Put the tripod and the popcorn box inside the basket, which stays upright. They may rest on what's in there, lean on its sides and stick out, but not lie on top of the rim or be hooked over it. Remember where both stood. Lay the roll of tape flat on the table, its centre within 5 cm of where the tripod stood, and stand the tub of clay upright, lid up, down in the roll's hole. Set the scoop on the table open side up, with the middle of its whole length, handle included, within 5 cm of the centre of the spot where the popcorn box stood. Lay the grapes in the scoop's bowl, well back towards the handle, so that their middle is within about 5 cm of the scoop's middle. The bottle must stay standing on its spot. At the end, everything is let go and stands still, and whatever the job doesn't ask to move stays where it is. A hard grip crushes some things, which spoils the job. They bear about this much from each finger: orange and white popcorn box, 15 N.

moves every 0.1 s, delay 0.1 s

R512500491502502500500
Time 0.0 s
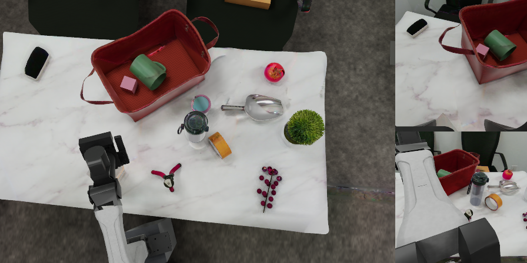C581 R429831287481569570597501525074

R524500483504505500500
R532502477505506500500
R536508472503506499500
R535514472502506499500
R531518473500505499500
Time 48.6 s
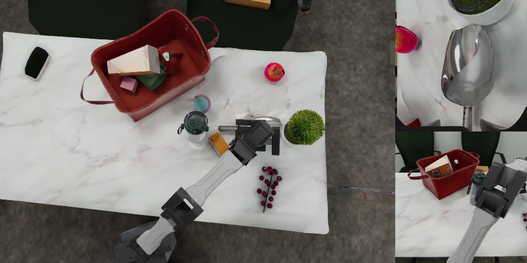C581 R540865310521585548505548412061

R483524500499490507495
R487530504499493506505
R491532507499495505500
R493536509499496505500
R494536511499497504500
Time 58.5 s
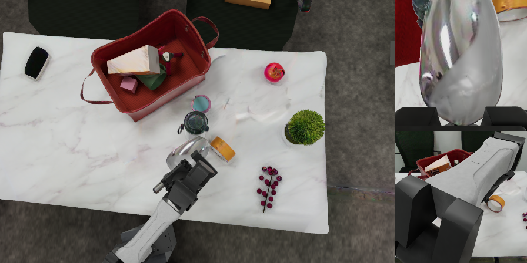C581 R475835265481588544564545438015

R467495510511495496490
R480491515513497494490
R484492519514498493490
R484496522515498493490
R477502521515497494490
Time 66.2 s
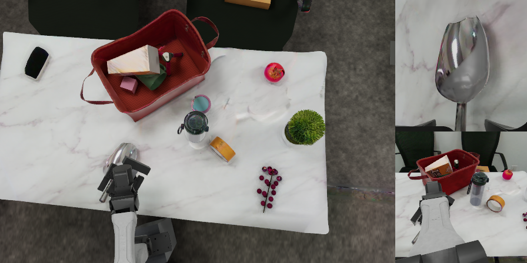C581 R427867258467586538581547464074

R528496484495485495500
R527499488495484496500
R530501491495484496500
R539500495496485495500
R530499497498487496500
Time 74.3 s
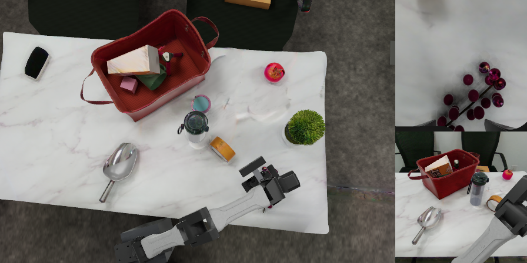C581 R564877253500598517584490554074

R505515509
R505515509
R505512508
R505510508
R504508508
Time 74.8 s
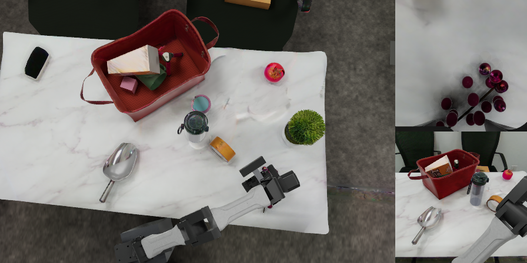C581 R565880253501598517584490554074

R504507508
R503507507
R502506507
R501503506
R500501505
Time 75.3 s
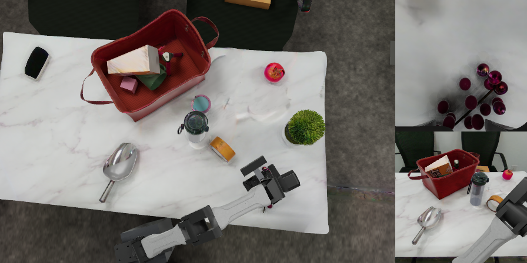C581 R566882254502598518584489553074

R500500502
hold
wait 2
R499500499499500500495
R499500499499500500495
R499500499500500500492
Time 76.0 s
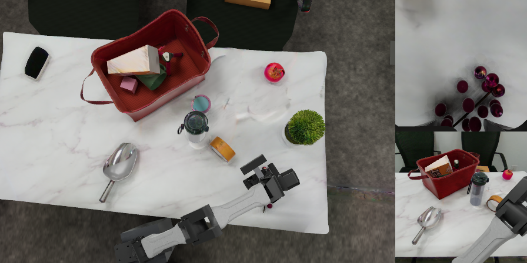C581 R566882255503598518584488553069

R499500500500500500492
R500500500500500500492
R501498500500500500492
R501498500500500500492
R501498500500500500492
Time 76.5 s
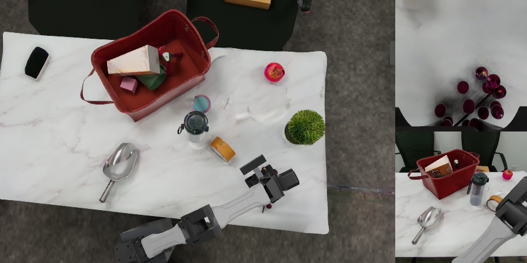C581 R565882255502598518584488553052

R501498500500500500492
R501498500500500500495
R501498500500500500492
R501498500500500500495
R501498500500500500495
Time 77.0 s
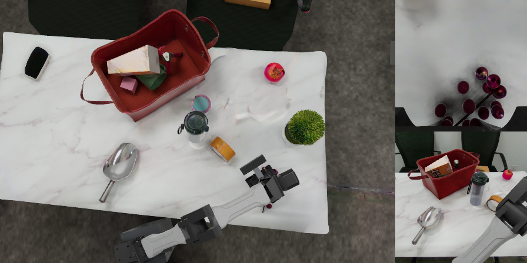C581 R565882255502598518584488553049

R500498500500500500506
hold
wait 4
R498486499
R496473498499500502500
R486457500500501501500
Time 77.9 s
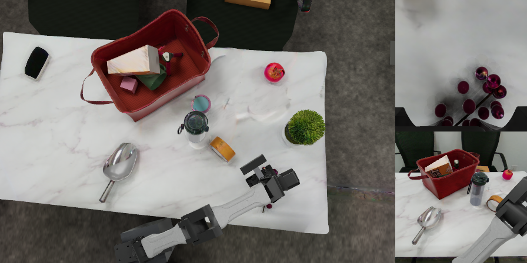C581 R565881254501598518584489553049

R477448502500502500500
R456450503500503501500
R442443507500504500500
R441446507501504499500
R447455506501505498500
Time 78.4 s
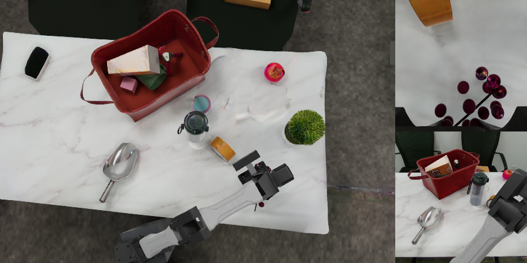C581 R554866257499599517585491551049

R454467502501506499500
R467481497499505500500
R466485498499505500500
R463483499500505499500
R455480500500504499500
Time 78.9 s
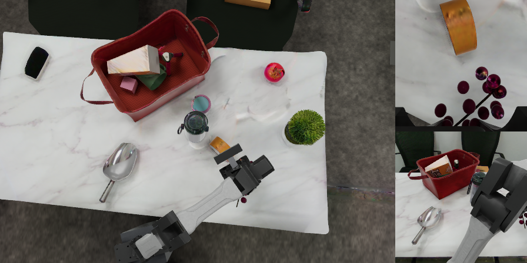C581 R539857260499599517587493548049

R466478502501503497500
R466480502502504497500
R463485500501505498500
R456489500500505499500
R466489502501504498500
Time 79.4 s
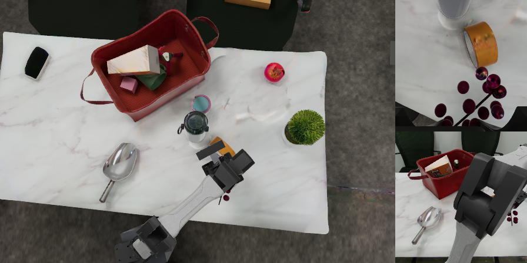C581 R524852262499599516588494546049

R466489502501504498500
R464491501501505499500
R458493500500505499500
R466493500501504499500
R465493501502504499500
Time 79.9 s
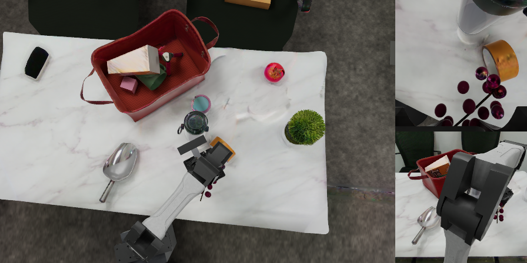C581 R509850265498599515589495545049

R464495500501505499500
R457496500501505500500
R466496501502504499500
R466496500502505499500
R464497499502506500500
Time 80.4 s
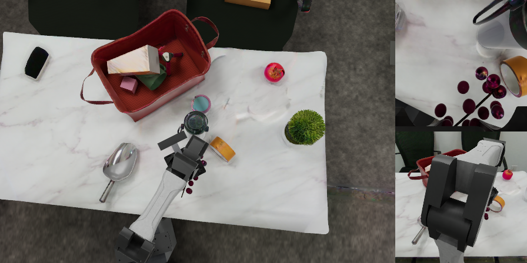C581 R494849267496599514590497544049

R459498500502506500500
R466498501503504500500
R467498501503505500500
R466499501503505501500
R459500502503505501500
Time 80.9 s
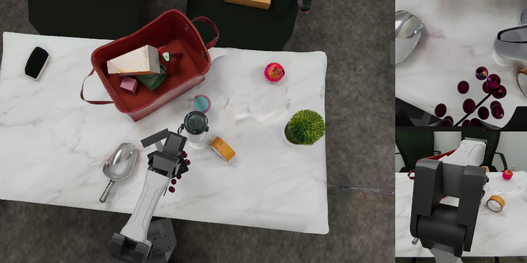C581 R480849268494599512591500542049

R467500502503504501500
R467500502504505502500
R466501503504506502500
R458502504505505503500
R465501505505504503500
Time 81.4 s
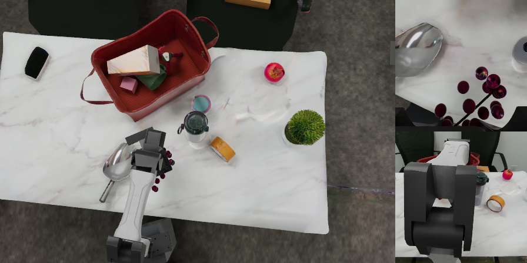C581 R465850269492599510592503540049

R466501506506505504500
R464502507506505505500
R457504507506505506500
R462503506506503506500
R462505507506504507500
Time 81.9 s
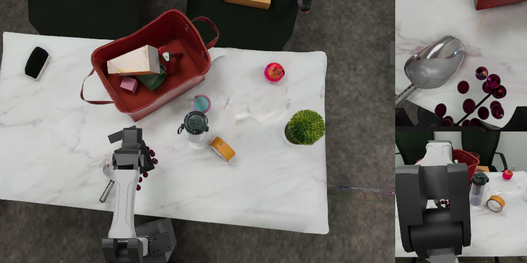C581 R451851270490599510592506539049

R460507508506504508500
R454509508505504509500
R462507507505503509500
R463514508504503509500
R465521507502502509500
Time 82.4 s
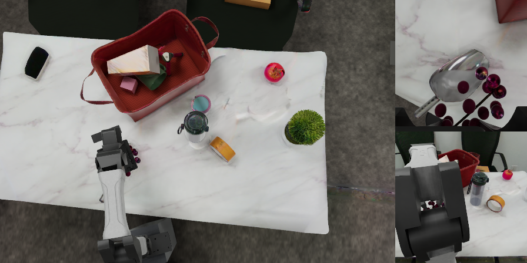C581 R437853271484598512592510538049

R470521507502502507500
R476524506501500506500
R484525506502501505500
R490527505502501505500
R491526504502500504500
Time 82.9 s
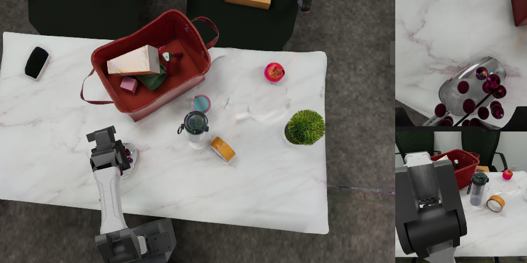C581 R430860271481598512592514536049

R492519505503500504500
R492516506504500504500
R493515505504500504500
R493516503503499503500
R493513503502499503500
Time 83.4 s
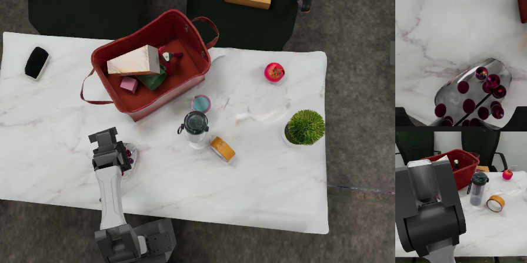C581 R430866271481597512592514535049

R493512503502499503500
R494513502502499503500
R495515501502500503500
R495515500501500503500
R495512501501499503500
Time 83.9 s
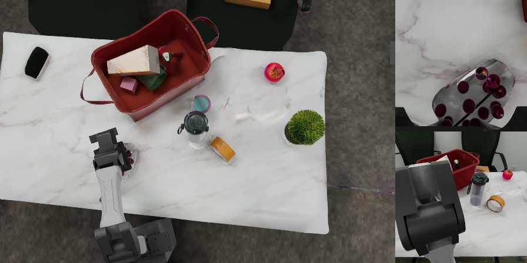C581 R429868271481597512592514535049

R494509502502499503500
R494507502502499503500
R495507501502499503500
R495507501502499503500
R495507500501499503500
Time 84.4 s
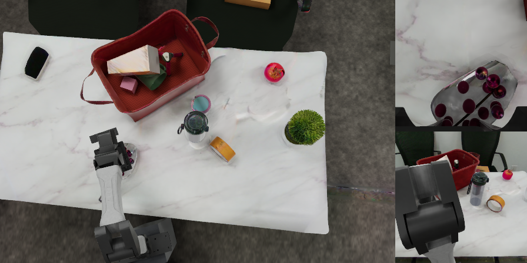C581 R429870272480597512592514535049

R495504500
R496502501
R498501501
hold
hold
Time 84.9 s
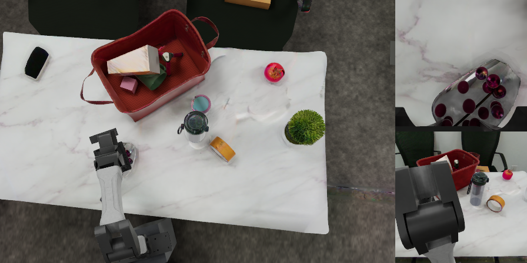C581 R428871272478597513592516536049

hold
hold
R500499500500500500520
R500499500500500500520
R500499500500500500513
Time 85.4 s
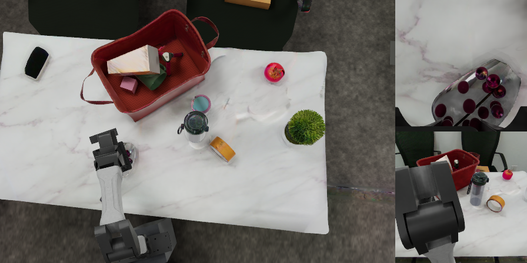C581 R428871272478597513592516536063

R501500500
R501499500
hold
hold
R500500500
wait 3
R504489495499500499500
R507477491
R514463491501499497500
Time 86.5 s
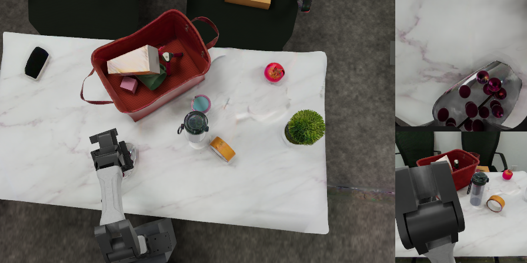C581 R428871272478597512592517536068

R519448494504497496500
R530448502511493492500
R541457506515491488500
R537475501511492488500
R542485503511490485500
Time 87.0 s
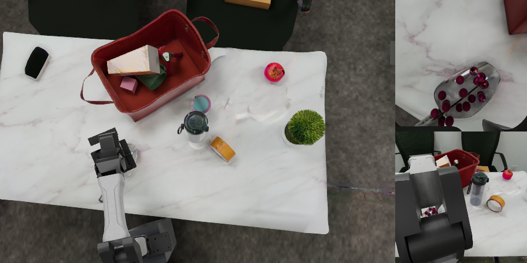C581 R434858273480596521590510542068

R546491505513489482500
R538494503511491485500
R541496508514490484500
R544497515517489482500
R537497514515491485500
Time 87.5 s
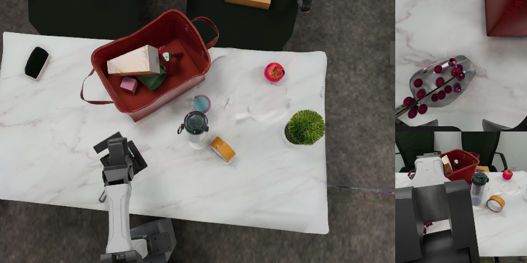C581 R446857273490595531585492552068

R541496515517491483500
R543495519519489482500
R536495515516491484500
R539494517516491483500
R540493520519489481500
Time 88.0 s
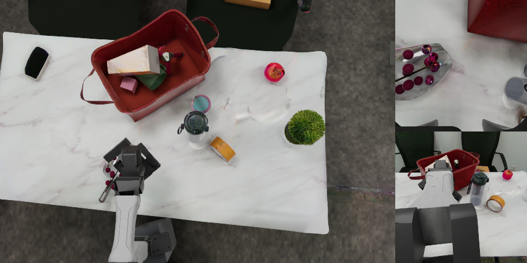C581 R459860276499590544576472559068

R548494519521489479500
R550493519521488477500
R549489522522487476500
R547487524523486475500
R544485523523485475500
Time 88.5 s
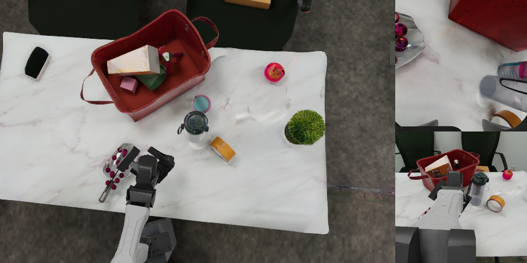C581 R476864279510579560561447559068

R541483523524484475500
R539480522524484475500
R538477521524484474500
R536475520524484473500
R534477518523484473500
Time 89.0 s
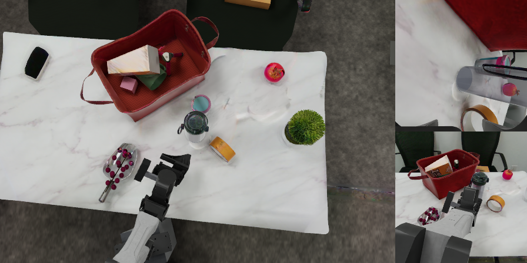C581 R492865282518561577537423552068

R532481514521484474500
R530481510520484474500
R527478508520485473500
R522475508519486474500
R516474507517487477500
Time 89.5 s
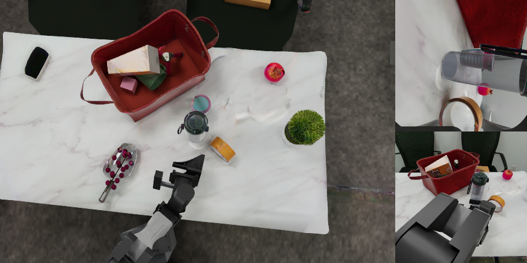C581 R506867282519541589512409540068

R512475506514489480500
R510479504512492483500
R507485502509494487500
R506491500507495489500
R507493498505496490500
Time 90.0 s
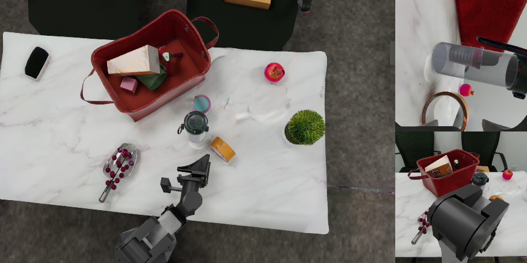C581 R511864284515527595494404528068

R507494498505497491500
R507495497504497492500
R505495499504497493500
R504494499503498495500
R502493501502499495500
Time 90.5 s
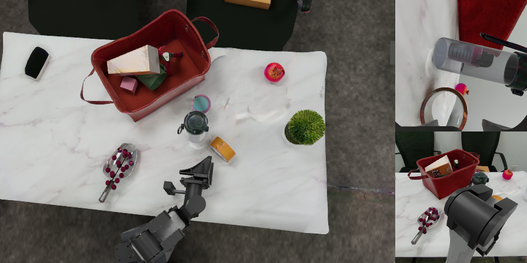C581 R513865283514522597488404524068

R502493501502500496500
R503495500501500497500
R503495500501500497500
R503497500
R503497500
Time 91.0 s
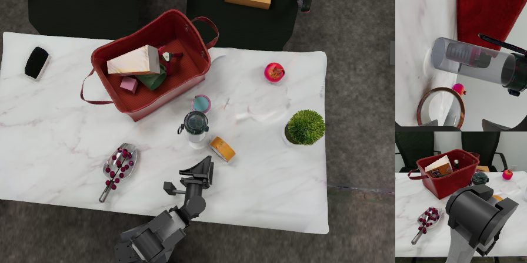C581 R513864283513521597485404523068

R502498500
R502499500
R502499501
hold
hold
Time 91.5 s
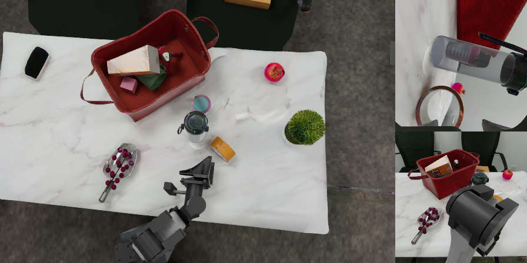C581 R514863283514520597484404522068

hold
R504500507500499500495
R506501513501498501495
R507501516501498501495
R505503517500497502500
R504503516500498502500
R503504518500497502500
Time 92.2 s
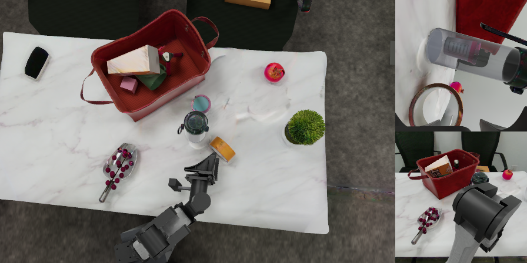C581 R518863287514518597482404521060

R501507518499497504500
R500508515499497504500
R499507513498498504500
R497509509498498505500
R497510508498498505500
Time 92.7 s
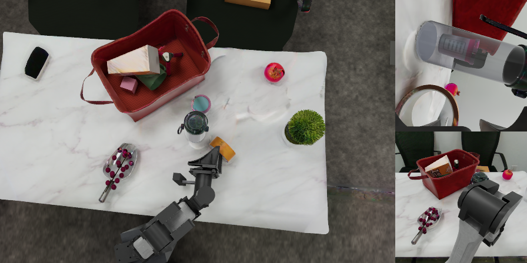C581 R521861292511516598479404518060

R498512509497498506500
R498512510497498506500
R498510511497498506500
R496512508497498506500
R495514505496499507500
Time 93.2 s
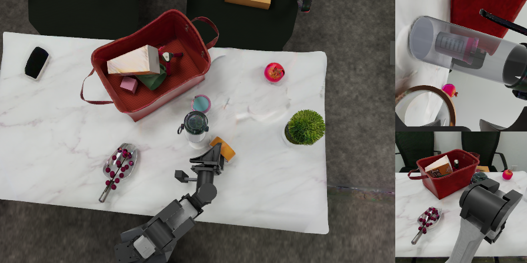C581 R522861295511515598478404517060

R494515503496499507500
R494514503496499507500
R494513502496499507500
R494513502497499507500
R495511502497499505500
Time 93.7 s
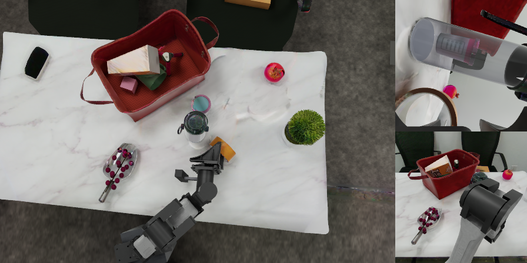C581 R522862296510516598480404518060

R497508501498500504500
R499505500
R500503499
hold
hold
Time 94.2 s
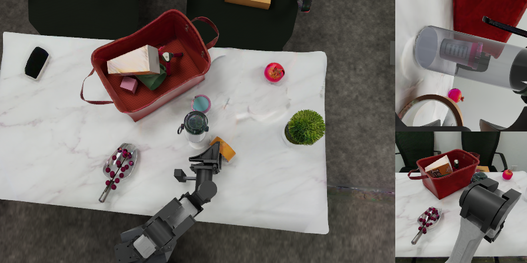C581 R520864296508519598484403520060

hold
R500499500500500499492
R500499500500500499492
R501499500500500499483
R501499500500500499483
R500499500500500499483
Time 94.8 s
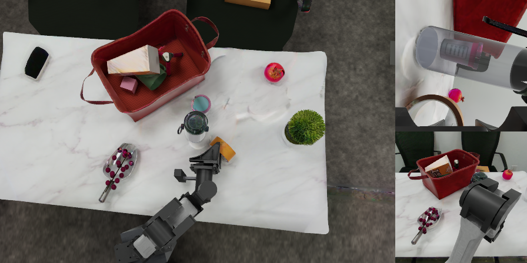C581 R520865296508519598484403520036

R500499500500500499484
R500499500500500499483
R501499500500500499487
R501500499500500500492
R501500500500500500495
